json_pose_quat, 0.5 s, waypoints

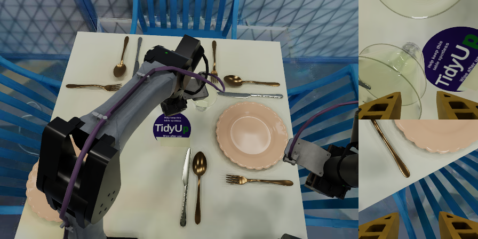R 191 -289 161, 16 -5 -98, 87 -46 17, 34. L 394 57 103, 21 7 -98, -92 -33 -22, 29. Camera 93 25 698, 38 1 -92, 2 -100 0
{"right": {"position": [0.191, -0.289, 0.161], "rotation": [0.066, 0.852, 0.516, 0.056], "gripper": 0.034}, "left": {"position": [0.394, 0.057, 0.103], "rotation": [0.088, -0.812, 0.573, -0.064], "gripper": 0.029}}

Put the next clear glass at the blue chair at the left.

{"right": {"position": [0.191, -0.288, 0.161]}, "left": {"position": [0.394, 0.056, 0.103], "rotation": [0.089, -0.811, 0.575, -0.065], "gripper": 0.000}}
